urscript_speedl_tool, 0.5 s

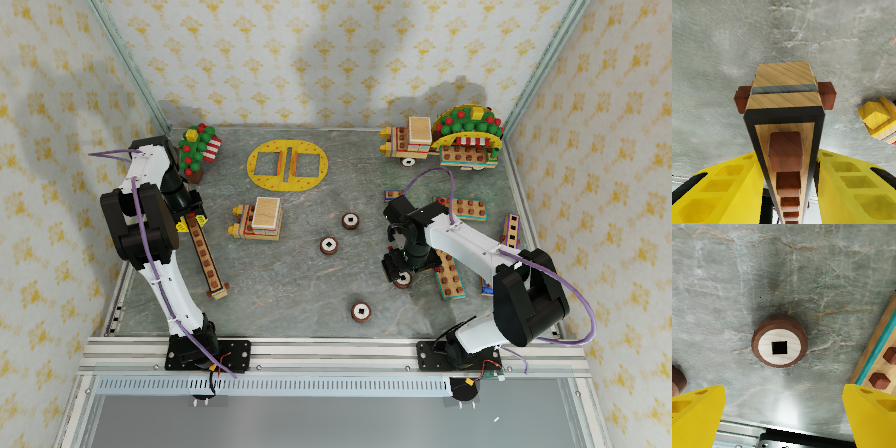R 192 880 359, 3 100 -5, 95 -1 31, 78. L -379 872 489, 13 96 -26, 89 0 45, 31. Camera 954, 1 87 49, 100 -1 0

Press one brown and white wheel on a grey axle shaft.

speedl(in_tool([-0.001, 0.000, 0.006, -0.01, -0.01, 0.00]), a=5) # right
rq_move(40) # right
speedl(in_tool([0.000, 0.000, 0.000, 0.00, 0.00, 0.00]), a=5) # left
rq_move(255) # left
